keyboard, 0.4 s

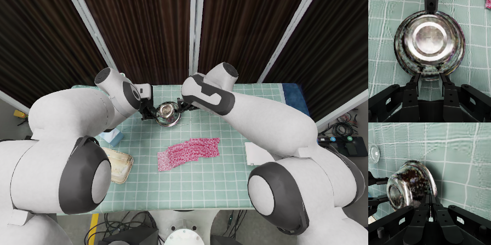R -19 839 428, -53 85 -4, 85 53 6, 1. L -153 852 418, 38 93 3, 9 -1 -100, 30. Camera 896, -1 92 40, 100 1 0

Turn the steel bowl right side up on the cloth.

R> a2 r24 s19 l6 x1 L> d3 r1 s18 i1 l10 x1
